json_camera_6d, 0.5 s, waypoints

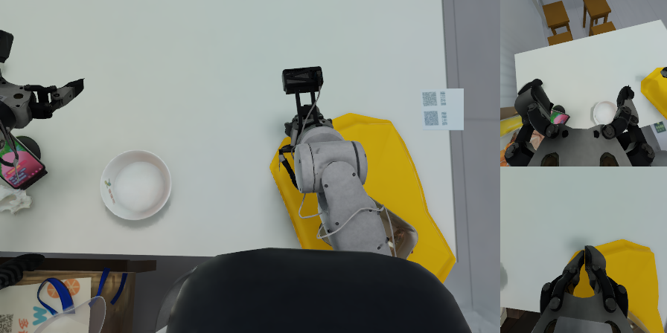R 107 -99 959, -7 -42 91, 99 -11 2, 0. L -318 -147 732, 23 -66 71, 96 27 -5, 120. Camera 1040, 0 -19 -98
{"right": {"position": [0.107, -0.099, 0.959], "rotation": [-0.086, -0.902, -0.424, 0.994, -0.106, 0.024], "gripper": 0.000}, "left": {"position": [-0.318, -0.147, 0.732], "rotation": [0.163, -0.697, -0.699, 0.960, 0.275, -0.050], "gripper": 0.120}}

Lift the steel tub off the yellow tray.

{"right": {"position": [0.127, -0.063, 0.945], "rotation": [-0.020, -0.842, -0.539, 0.993, -0.079, 0.087], "gripper": 0.052}, "left": {"position": [-0.282, -0.130, 0.747], "rotation": [0.181, -0.712, -0.678, 0.953, 0.298, -0.059], "gripper": 0.066}}
